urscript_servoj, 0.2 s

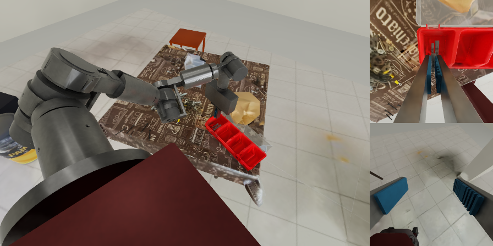R joints 115 -87 71 76 -6 -54 -157, 519 -380 92, 73 -2 -68, -2 -100 0, 74. L joints -130 -79 117 -63 -25 95 -18, 478 403 102, 2 -1 -100, -2 -100 1, 5. Torso joints 222. Base. Head 52 53. Camera 27 64 747, 37 48 -79, 80 -61 0
servoj([2.0004, -1.5111, 1.2430, 1.3254, -0.1063, -0.9467, -2.7357]) # right
rq_move(0) # right
servoj([-2.2669, -1.3831, 2.0455, -1.1035, -0.4365, 1.6604, -0.3093]) # left
rq_move(237) # left
set_torso([0.222])
set_base([0.000, 0.000, 0.0000])
set_head([0.9145, 0.9184])

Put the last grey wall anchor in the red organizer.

servoj([-2.2863, -1.4420, 2.0740, -0.9527, -0.4075, 1.5469, -0.2999]) # left
rq_move(255) # left
set_base([0.000, 0.000, -0.0010])
set_head([0.9127, 0.9186])
